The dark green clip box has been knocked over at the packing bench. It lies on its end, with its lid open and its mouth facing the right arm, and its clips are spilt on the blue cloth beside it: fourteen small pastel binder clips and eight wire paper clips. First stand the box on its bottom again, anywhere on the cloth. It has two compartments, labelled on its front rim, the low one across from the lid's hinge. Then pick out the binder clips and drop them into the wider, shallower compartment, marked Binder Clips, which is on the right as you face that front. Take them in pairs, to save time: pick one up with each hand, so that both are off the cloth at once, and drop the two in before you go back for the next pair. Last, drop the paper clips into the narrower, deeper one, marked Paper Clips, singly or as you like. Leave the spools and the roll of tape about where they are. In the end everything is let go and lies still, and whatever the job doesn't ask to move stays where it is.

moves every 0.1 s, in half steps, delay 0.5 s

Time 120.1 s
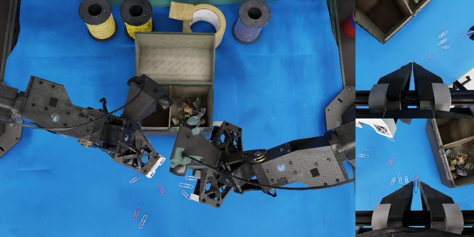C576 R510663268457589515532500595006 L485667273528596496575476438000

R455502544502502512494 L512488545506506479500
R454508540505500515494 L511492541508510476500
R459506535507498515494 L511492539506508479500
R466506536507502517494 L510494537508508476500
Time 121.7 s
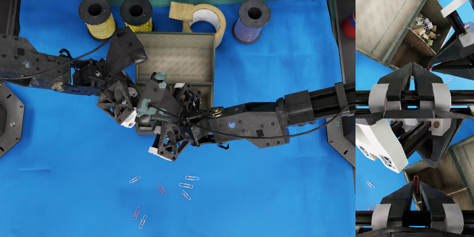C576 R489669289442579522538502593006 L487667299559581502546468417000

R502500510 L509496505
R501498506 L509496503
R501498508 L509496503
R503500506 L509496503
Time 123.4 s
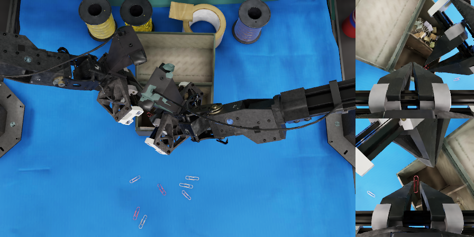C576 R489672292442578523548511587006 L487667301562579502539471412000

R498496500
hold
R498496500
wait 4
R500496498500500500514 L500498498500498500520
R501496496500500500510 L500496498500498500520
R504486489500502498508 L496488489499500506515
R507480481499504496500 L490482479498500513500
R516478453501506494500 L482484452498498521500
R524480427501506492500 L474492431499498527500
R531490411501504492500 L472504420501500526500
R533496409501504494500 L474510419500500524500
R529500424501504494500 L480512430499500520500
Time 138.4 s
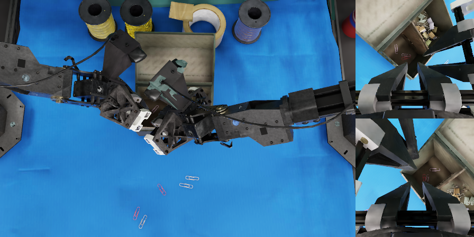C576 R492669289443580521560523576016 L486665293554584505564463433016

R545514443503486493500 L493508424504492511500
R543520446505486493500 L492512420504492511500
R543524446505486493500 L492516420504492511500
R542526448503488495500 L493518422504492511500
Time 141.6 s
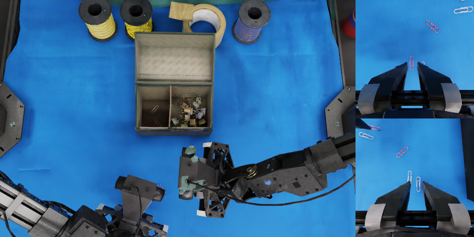C576 R511685258450586504511502599016 L480689239507596528595502469016

R503506504 L500494500
R502504502 L502494500
L502494498
L502494500
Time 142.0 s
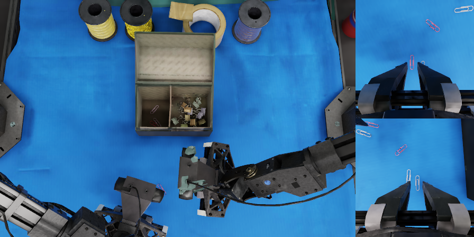C576 R512686258451587505511501599016 L480689239508596528595502469016

hold
hold
hold
hold
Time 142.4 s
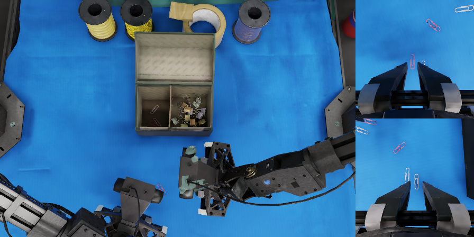C576 R512687259452588505511500599016 L480689239508595529595502469016

R504506499500500498500 L498506498498502502500
R510514498499500494500 L495512497
R508520499 L496522499499502504500
R506522501 L496526501
R502518500500500498500 L494530503503502506500
R500516500 L492534503503502506500
R498516498 L495534505503500506500
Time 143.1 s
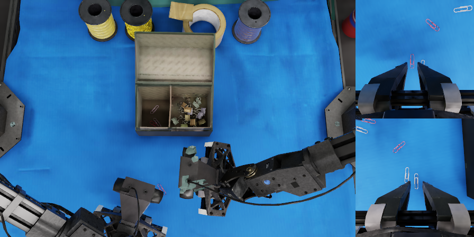C576 R513688259453588505511500599016 L480688238508596528595501469016

R498510498 L495528505503500506500
R498508498 L493528505503502506500
R496510499 L495528505
R498508498 L496524503
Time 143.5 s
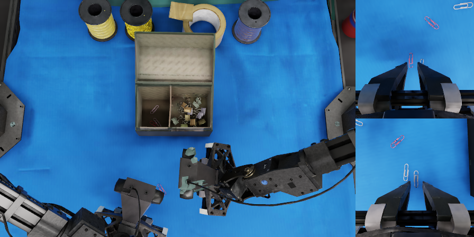C576 R514692259455589505510500599016 L480690238508596527595501468016

R498504500 L497522505
L495520505
R500504502 L495518505
L495516505
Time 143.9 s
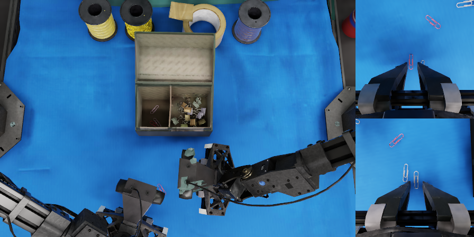C576 R514694259455589505511500599016 L480692238507596527595502468016

L497516505
L494512503
R500504502 L497508505
R502504502 L498506502
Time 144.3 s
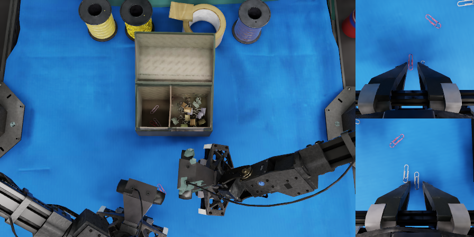C576 R513694258455589505510500599016 L480693238507596528595502468016

L498504502
R502504500 L499504504
R500504502
hold
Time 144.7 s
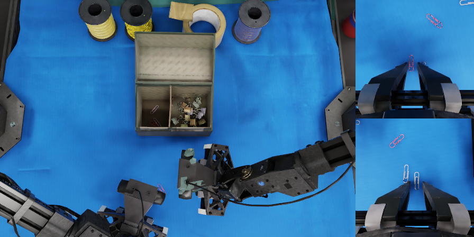C576 R513694258455589505510500599016 L480694238507596528595503468016

R502504502
R502504500
hold
R502504500
R502504502
R502504500
hold
R500502502502500498483 L498502500500500500484
R502504502502500498483 L498502500500498500484
R502504502502500498494 L496502501500498500494
R502502500502500498494 L496502501500498500494
R500502502502500498494 L498502502500500500494
R502490502 L495484507
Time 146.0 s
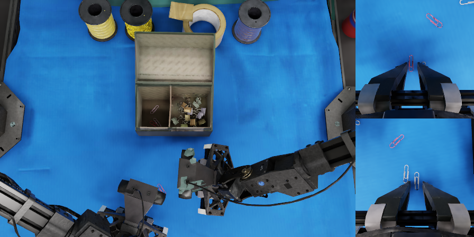C576 R513694258455589505511500599011 L480695238507596528594503467011

R503474504500500502494 L490470512500502498494
R501448508499502506494 L478444526496508490494
R500424510498502513494 L473422541493512483494
R495402519496504515494 L469410564490514477494
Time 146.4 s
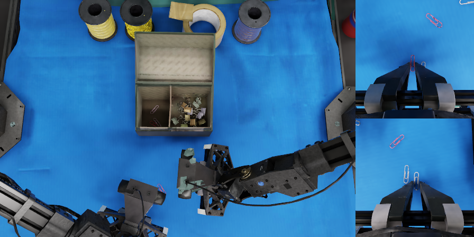C576 R513694258455589505511500599007 L480695238507596528594503467006

R494392525495504517494 L466410585492514477494
R489400532495504515494 L477424589492512479494
R485412533496502513494 L486440584495512483494
R484420535496502511494 L493450576495510483494
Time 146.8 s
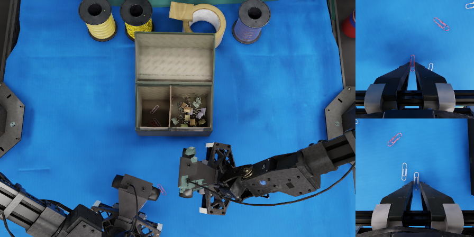C576 R514691259455589506512499599007 L476691241508596528594502465006

R483438521498502511494 L499466551496506489494
R472440523496504513494 L505470552496506489494
R462438527496502513494 L511468563498510488494
R454430538495502515494 L515464577497510484494
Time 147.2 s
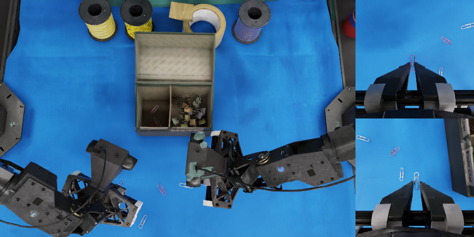C576 R514677264450586505514502599007 L471678254521595522590491457006

R465442530496502513494 L514474554498504488494
R458452530496502513494 L519478553496504489494
R448458529496500515494 L526478558498510486494
R440460539496502515494 L535474573497508484494
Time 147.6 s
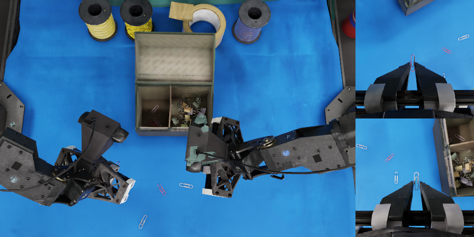C576 R512671269448585506515503599007 L470673264527594519586484452006

R455472530498502511494 L526480554498504488494
R454482528498502511494 L529484550496504487494
R450490527496500513494 L538486554497510484494
R448492527496502515494 L541486558497508484494
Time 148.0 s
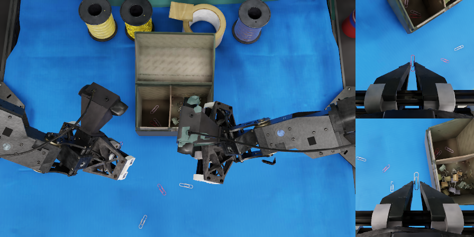C576 R507665275445583505516505599007 L472669275534593516583479448006

R451496533496504515494 L538488556497506482494
R456498528496502515494 L536492544497510480494
R465494518496500515494 L528496532497508484494
R470494515496502515494 L525498528497506484494
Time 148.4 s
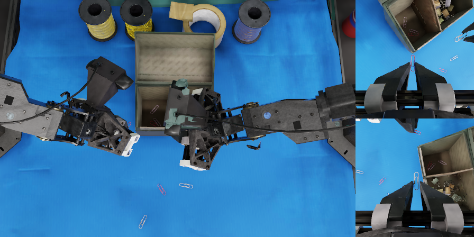C576 R500664281442581505517507598007 L476667285541591512578473444006

R472496513497502517494 L523502525497510482494
R480496512498500513494 L517500517498508486494
R486500511498502511494 L515500518498506486494
R490502510497502509494 L515500514500508488494
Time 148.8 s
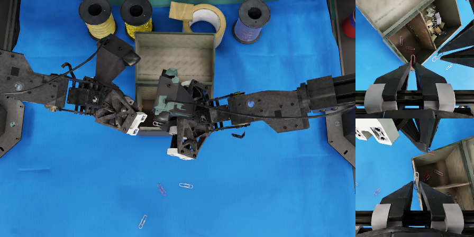C576 R494667286438578504519510598007 L482665294549587508571465439006

R491500506497502507494 L512500510500506490494
R493498505497502507494 L511500514503504493494
R493498505497502507494 L511504514505506493494
R495498505497502505494 L511502514503506495494
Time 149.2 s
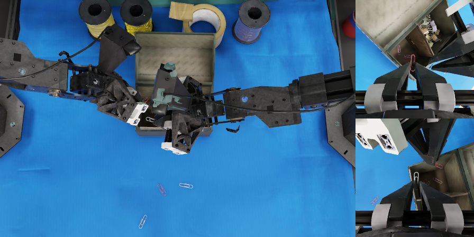C576 R490668289433574504519513597007 L485666298556582504565459436006

R493500507 L508500513503504495494
R493502507497502505494 L508500511504502497494
R495500505 L508500509504504497494
R496496503 L507498507
